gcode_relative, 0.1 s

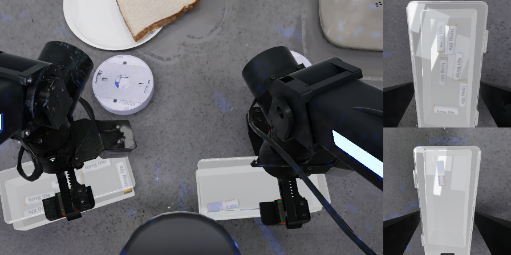R 283 -107 72, -15 9 -99, 99 7 -14, 81. L 293 174 72, -16 7 -99, 94 31 -13, 80. Camera 158 -4 719, 30 0 -95, -2 -100 0

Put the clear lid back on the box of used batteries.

T1 G91 G1 X-0.4 Y0.1 Z-2.8 A0.0 B0.0 C0.0 S69.4
T2 G91 G1 X-0.3 Y0.0 Z-2.9 A0.0 B0.0 C0.0 S69.1
